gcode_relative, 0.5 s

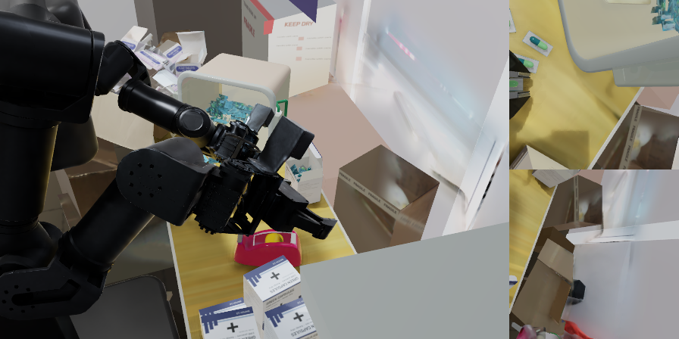R 356 -332 296, 78 20 -59, 26 -97 1, 107. L 423 71 23, 46 31 -83, 57 -82 0, 13. Camera 55 -836 877, 27 71 -65, 93 -36 0

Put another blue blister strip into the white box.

T2 G91 G1 X1.4 Y-0.8 Z2.1 A-0.3 B-0.3 C-0.2 S0.4
